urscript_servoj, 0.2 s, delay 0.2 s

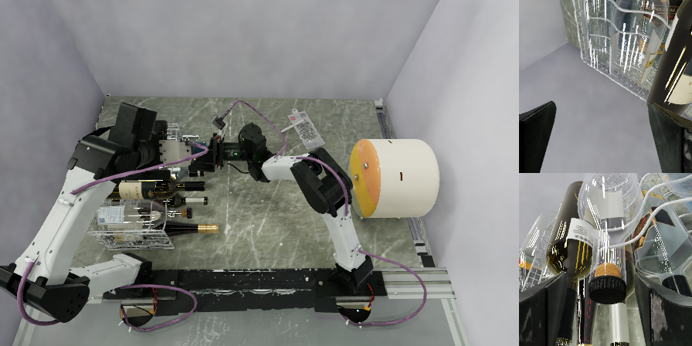R joints 40 128 78 52 -51 45, 324 164 152, -2 100 2, 72 2 -69, 61. L joints -24 65 80 -67 -16 71, 273 274 297, 66 2 -75, -75 -2 -66, 87. Camera -189 1 931, 52 -4 -85, -1 -100 4
servoj([0.6999, 2.2362, 1.3570, 0.9059, -0.8905, 0.7887]) # right
rq_move(76) # right
servoj([-0.4170, 1.1370, 1.4037, -1.1650, -0.2741, 1.2472]) # left
rq_move(0) # left

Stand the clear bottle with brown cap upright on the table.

servoj([0.7286, 2.2886, 1.4296, 0.8503, -0.8217, 0.7816]) # right
rq_move(196) # right
